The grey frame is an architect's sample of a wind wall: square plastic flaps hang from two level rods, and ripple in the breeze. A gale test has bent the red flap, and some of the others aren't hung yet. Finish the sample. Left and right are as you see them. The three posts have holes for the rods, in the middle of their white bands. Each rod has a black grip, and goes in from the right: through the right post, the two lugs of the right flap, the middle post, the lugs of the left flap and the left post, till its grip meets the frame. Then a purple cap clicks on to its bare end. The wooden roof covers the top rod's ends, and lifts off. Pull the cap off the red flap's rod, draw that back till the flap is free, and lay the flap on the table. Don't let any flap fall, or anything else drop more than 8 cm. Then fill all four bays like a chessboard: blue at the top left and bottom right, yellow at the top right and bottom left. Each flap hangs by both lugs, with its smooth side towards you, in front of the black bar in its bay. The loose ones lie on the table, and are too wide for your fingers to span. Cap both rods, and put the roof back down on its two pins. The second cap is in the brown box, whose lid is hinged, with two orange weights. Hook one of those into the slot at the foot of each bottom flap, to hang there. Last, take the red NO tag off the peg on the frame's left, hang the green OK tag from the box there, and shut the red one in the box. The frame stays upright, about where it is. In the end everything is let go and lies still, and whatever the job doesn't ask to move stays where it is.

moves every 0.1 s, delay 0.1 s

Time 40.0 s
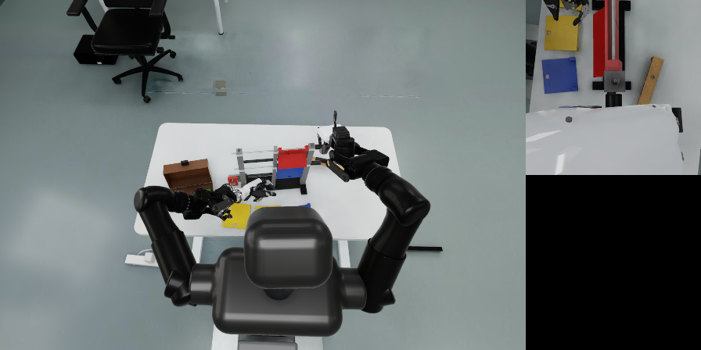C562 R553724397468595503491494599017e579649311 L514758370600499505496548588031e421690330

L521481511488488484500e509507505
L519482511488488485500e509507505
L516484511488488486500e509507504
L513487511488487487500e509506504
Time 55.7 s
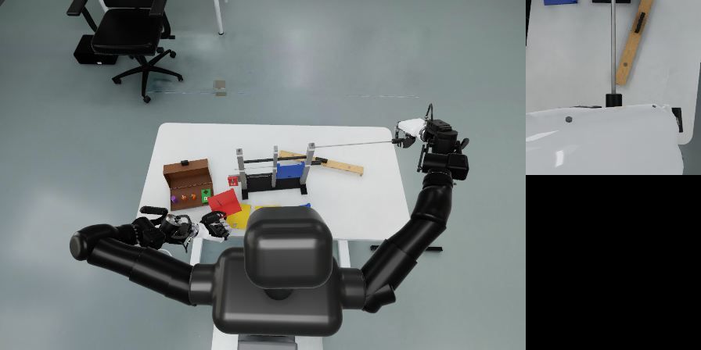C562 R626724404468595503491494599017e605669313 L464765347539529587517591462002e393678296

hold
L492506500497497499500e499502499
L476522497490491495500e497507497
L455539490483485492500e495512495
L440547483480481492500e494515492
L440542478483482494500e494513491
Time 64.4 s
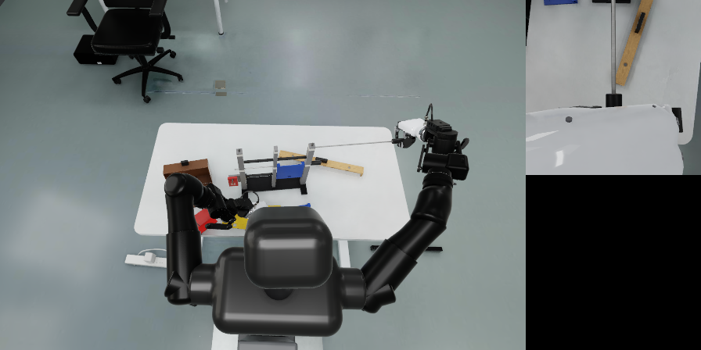C562 R626724404468595503491494599017e605669313 L501790341514586450584517551031e444681336

Le502500500
hold
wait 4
L499506500
L499512500
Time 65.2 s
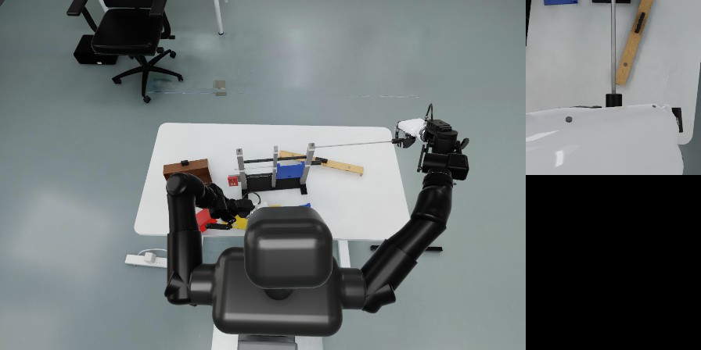C562 R626724404468595503491494599017e605669313 L501791341512586451585516550031e445681336

L499514499
L500511498
L500508499
L499505493
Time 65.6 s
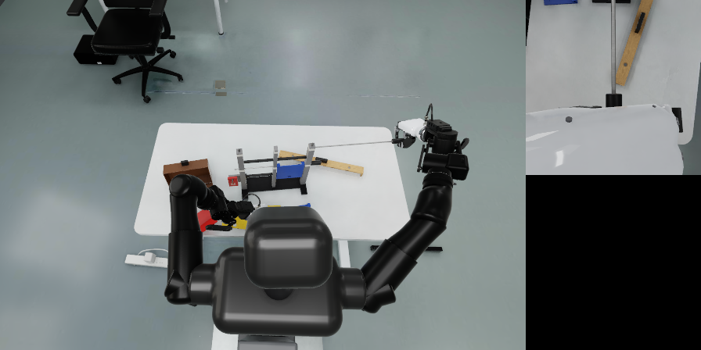C562 R626724404468595503491494599017e605669313 L501795341512586451585516550031e446685337

L499502487e494505500
L500501482e493504500
L498501488
L498501487
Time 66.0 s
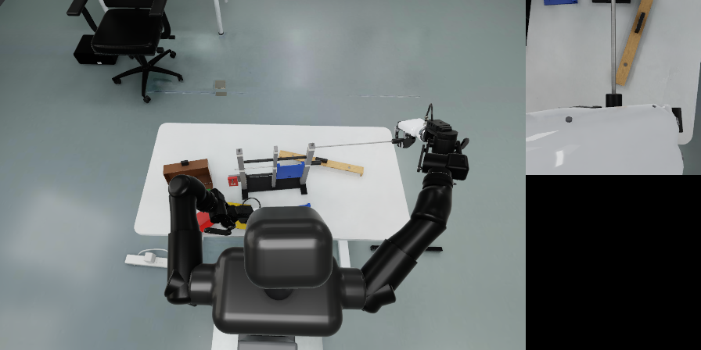C562 R626724404468595503491494599017e605669313 L501795338513587452585516550031e445686337

L498501484
L498502481
L498502485
L498503485
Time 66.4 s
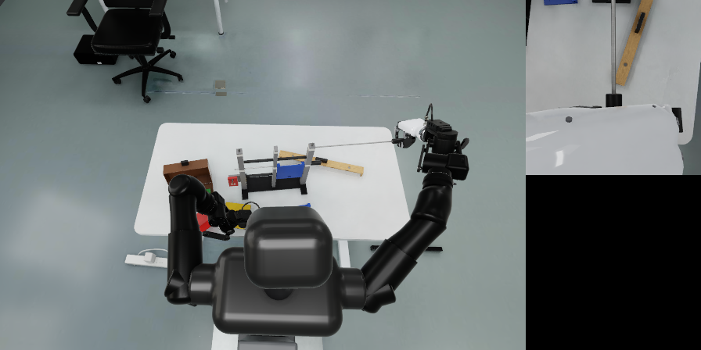C562 R626724404468595503491494599017e605669313 L501795333513587452585515550031e444687337

L499503487e494507500
L499503487e493508500
L498503489
L499496493
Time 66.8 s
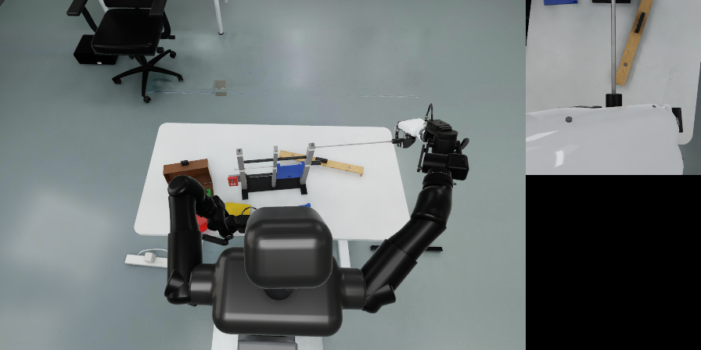C562 R626724404468595503491494599017e605669313 L500796329512587451585516550032e443688337

L500489495
L500484498
L500484499
L500484500
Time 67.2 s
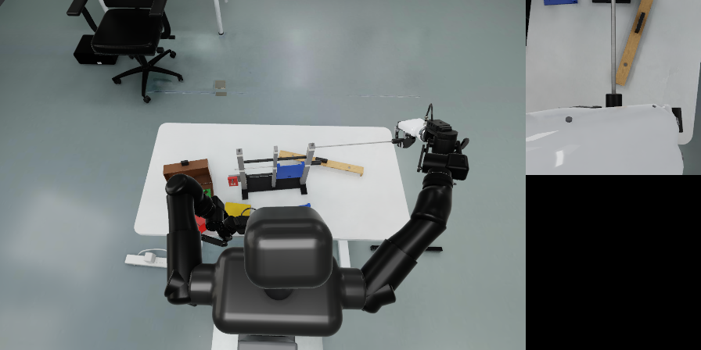C562 R626724404468595503491494599017e605669313 L500793326512586451585516550032e443686336

L500489500
L500495500
hold
hold
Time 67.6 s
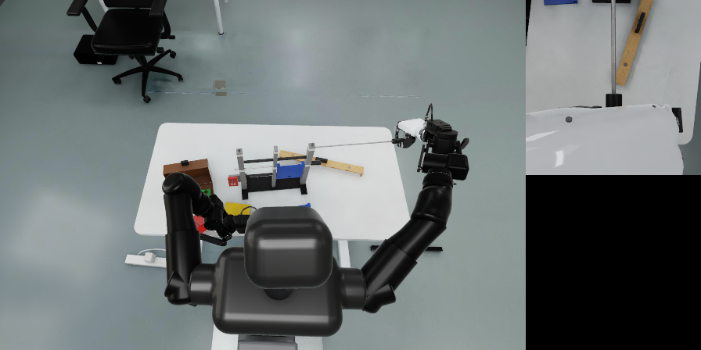C562 R626724404468595503491494599017e605669313 L500789326512586451585516550032e442683336

hold
L501500498499499500500e499501500
L503501492495497499500e495506500
L506503484491495497500e490514501
L509505477487492495500e485522500
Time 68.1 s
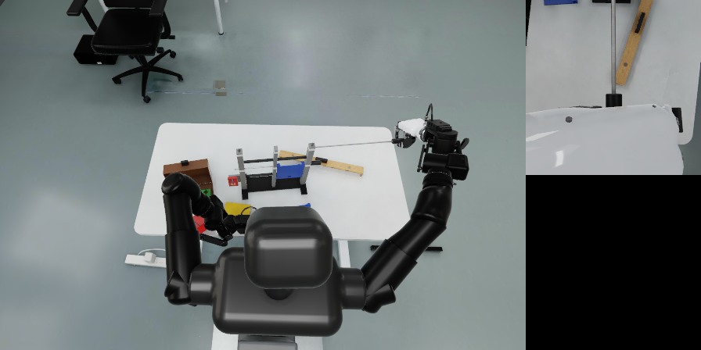C562 R626724404468595503491494599017e605669313 L502789324515584448584517551032e440684336

L511505471483488493500e481528499
L512504467479486492500e477534496
L514501465476484492500e473538492
L514499466474481492500e470541487
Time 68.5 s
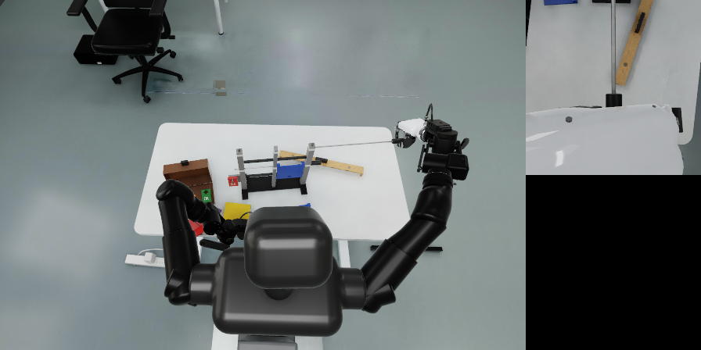C562 R626724404468595503491494599017e605669313 L509789311536563431576523561032e431697334

L514497468472479491500e468543482
L512495472470478490500e467543476
L510493478470476491500e466541470
L506493485471475492500e467538464
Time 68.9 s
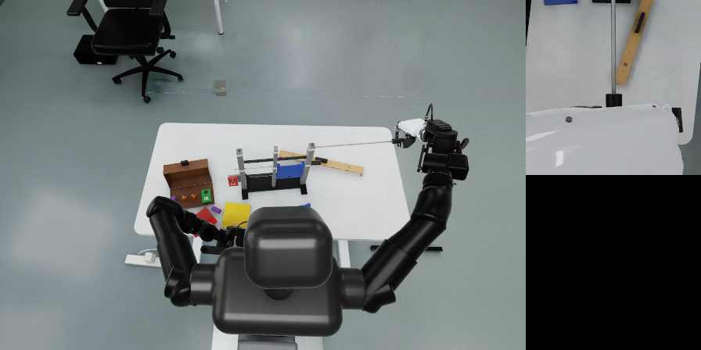C562 R626724404468595503491494599017e605669313 L515786302561531427563537569032e421711327

L502494489471475492500e468534460
L496497494471474493500e470529456
L491500499473474494500e472523454
L486504502475474495500e475517453
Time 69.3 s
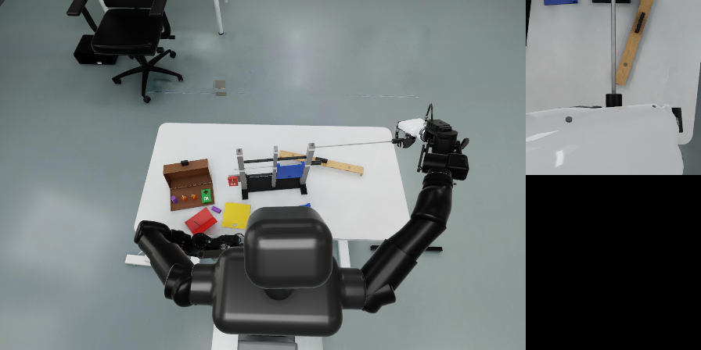C562 R626724404468595503491494599017e605669313 L517782300586496449544557569032e409723312

L482507504477475497500e478511454
L478509504478477498500e480506456
L476510503481479498500e483502460
L475512501484481500500e486499464
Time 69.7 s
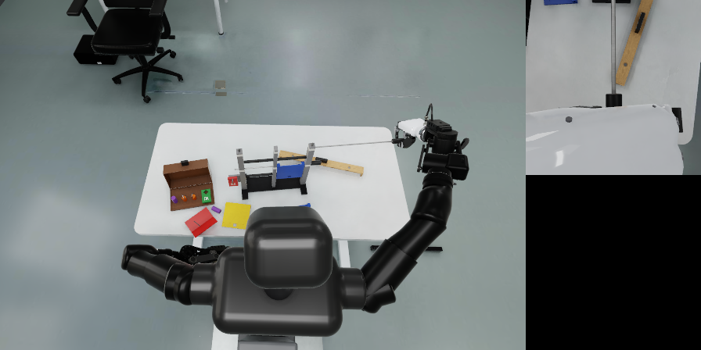C562 R626724404468595503491494599017e605669313 L509783304597478489524576560032e401727293

L477512500486484501500e489497469
L480510499489487500500e492496476
L485507498492491500500e494496483
L490506499495495501500e497497489
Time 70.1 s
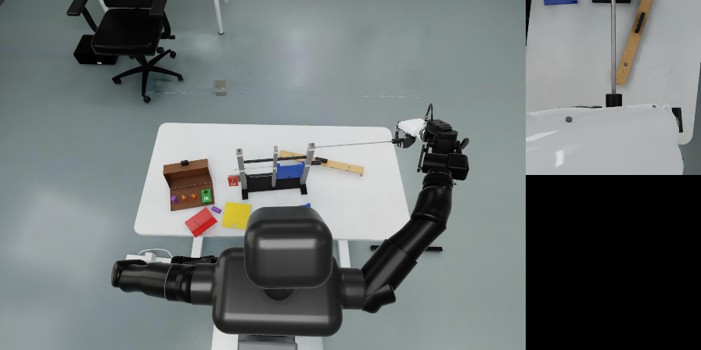C562 R626724404468595503491494599017e605669313 L502787305597478510514585551032e397727284

L495503499e499499495
L498501499
hold
hold
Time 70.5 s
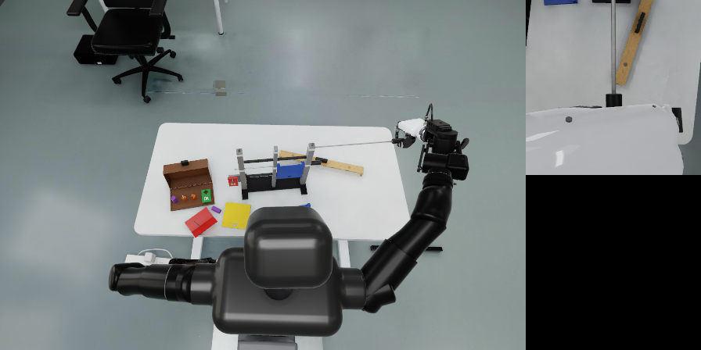C562 R626724404468595503491494599017e605669313 L501787304597479512512586550032e397727281

hold
L499504505498497500500e501503497
L497511519493490501500e504508494
L494520532486482501500e508514490
L491525539481478500500e511518487
L490525536479477498500e512518486
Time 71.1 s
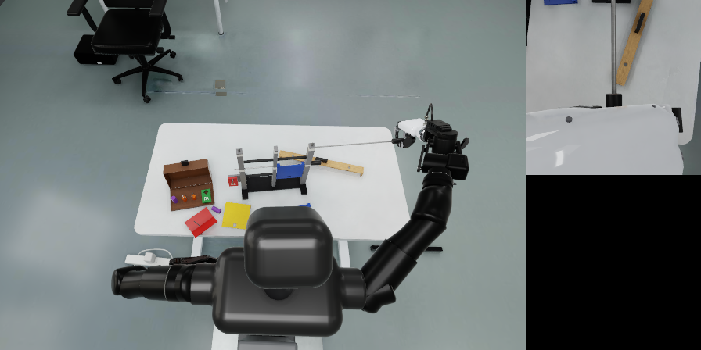C562 R626724404468595503491494599017e605669313 L497793318591484537502593536032e399730278

L491520527481480497500e511516487
L494513515487487497500e508510490
L498506504494495499500e504505495
L500502499
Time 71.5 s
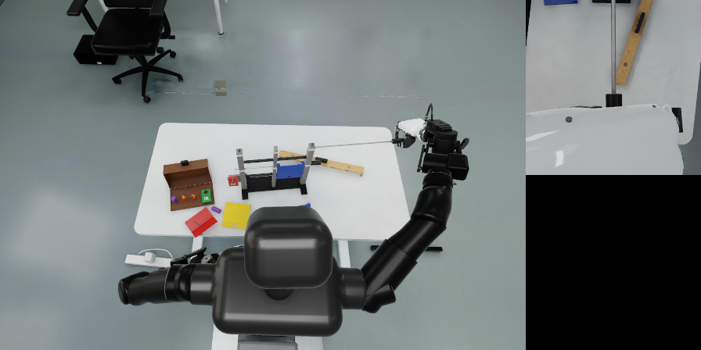C562 R626724404468595503491494599017e605669313 L494799325582489557500598518032e402735275

hold
hold
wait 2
L505500504
L509500508
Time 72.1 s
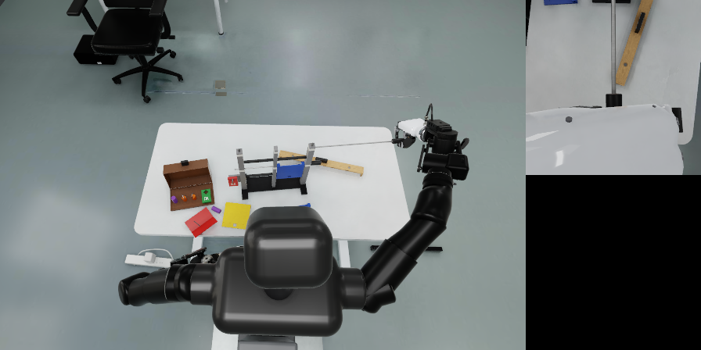C562 R626724404468595503491494599017e605669313 L494799325582490557500599517032e402735275

L509500511
L508500511
L508500509
L507499508
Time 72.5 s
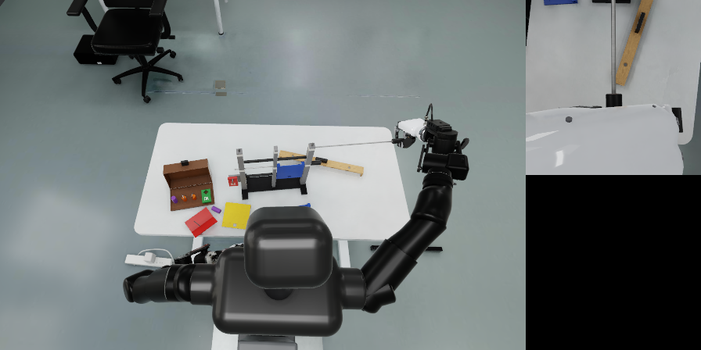C562 R626724404468595503491494599017e605669313 L498799329582490557500599517032e405737277

L503500505500499499465
L501500503500499500465
L500501501500500500491
hold
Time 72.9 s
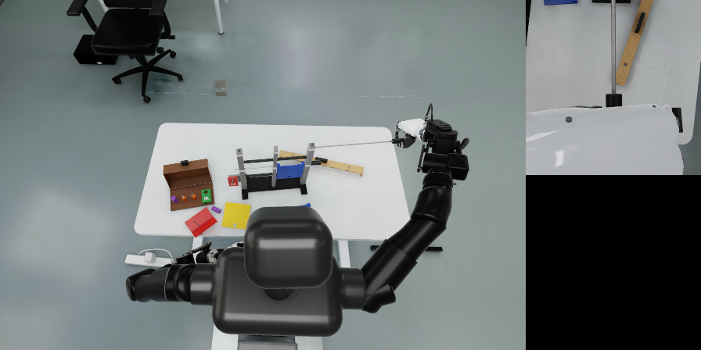C562 R626724404468595503491494599018e605669313 L499799330581490557500598517002e405738278

hold
hold
L499497498
L499493496
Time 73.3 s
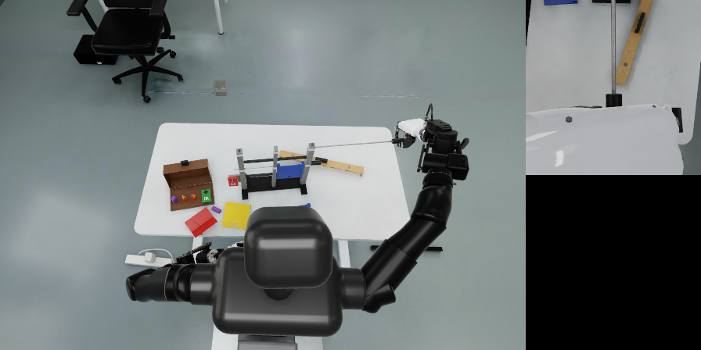C562 R626724404468595503491494599018e605669313 L499799330581490557500598518002e405738278

L500488496
L500486498
L499485498
L499485498
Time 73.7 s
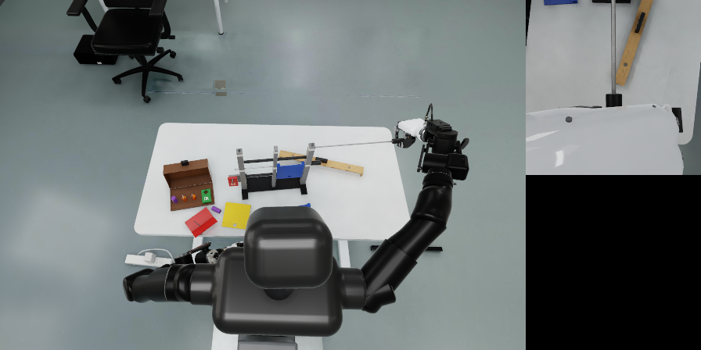C562 R626724404468595503491494599018e605669313 L499793329581490557500598517002e404736277

L499490499
L500496499
hold
hold
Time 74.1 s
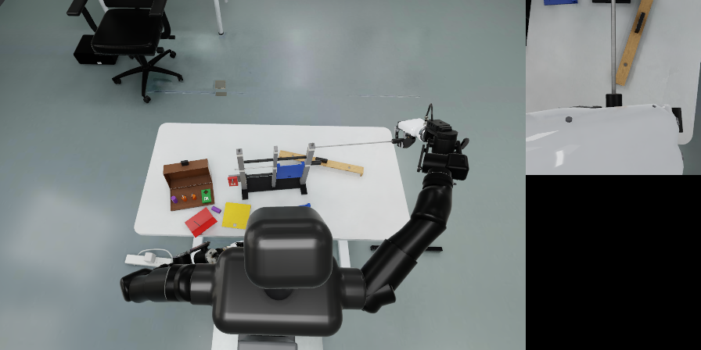C562 R626724404468595503491494599018e605669313 L499791329581490557500598517002e402735277

hold
L501492500500499498500e497496503
L502478501500498496500e491488511
L501469503500498495500e487481518
L499474504501498496500e489482516
L498488504e495491508
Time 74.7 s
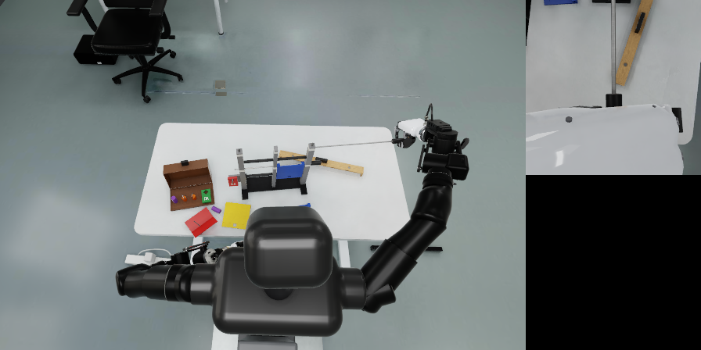C562 R626724404468595503491494599018e605669313 L500783328579486560506599516002e400731281

L499496502
L500498501
hold
hold
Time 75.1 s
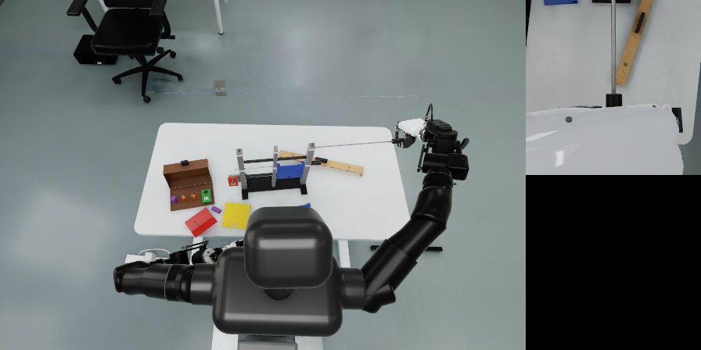C562 R626724404468595503491494599018e605669313 L500781329578485560506598516002e399729283

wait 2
L501498502e500500502
L504494507501499499500e501500506
L508487512501499496500e502500512
L513480517502499494500e504500518
L517474522503499493500e506499524
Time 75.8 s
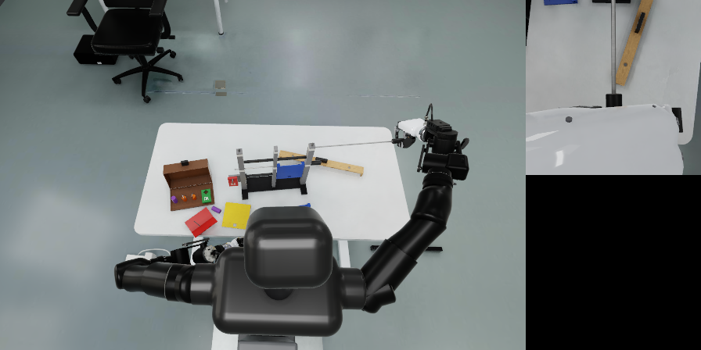C562 R626724404468595503491494599018e605669313 L501778332577482561509598517002e399729286

L520469526502498493500e508497530
L523464527502499493500e510494535
L525460527503499493500e512491538
L526458526503499493500e514486540
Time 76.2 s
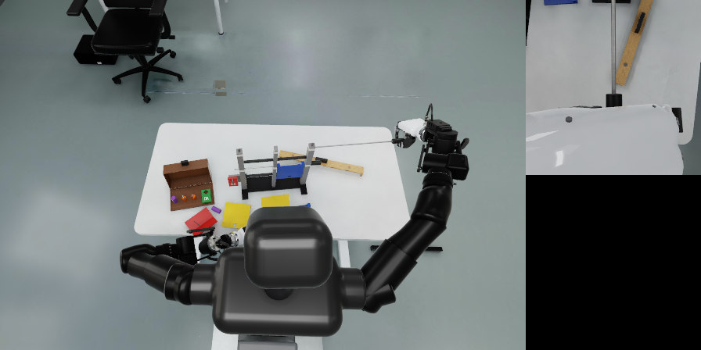C562 R626724404468595503491494599018e605669313 L509766342573475564518597518002e402727297

L526458524503500494500e515482541
L526458522503501496500e517476541
L525459519503501497500e519471540
L524461516503500499500e521467538
